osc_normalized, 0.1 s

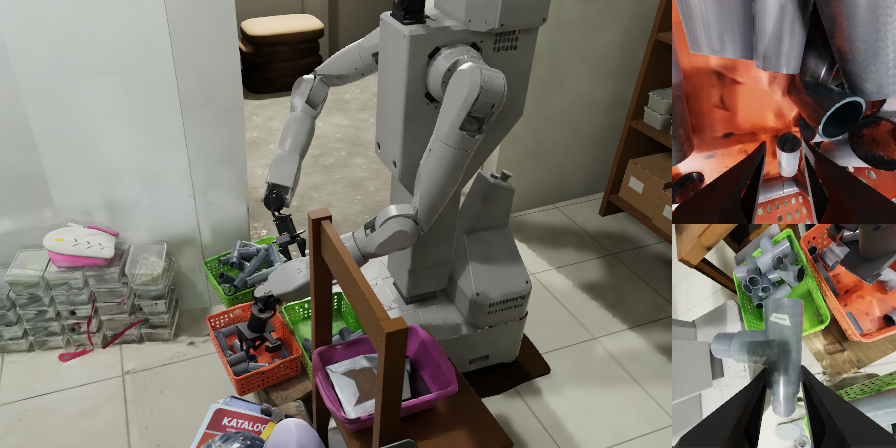R 401 -54 200, -17 57 -80, 91 -23 -35, 38. L 611 107 31, 32 -1 -95, 87 39 29, 42. Base. Camera 792 1455 1411, -27 -78 -56, -95 32 0

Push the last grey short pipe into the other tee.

[0.000, 0.000, 0.000, 0.000, 0.000, 0.000, 1.00, 0.010, -0.010, -0.017, -0.007, -0.006, -0.006, 0.02, 0.000, 0.000, 0.000]
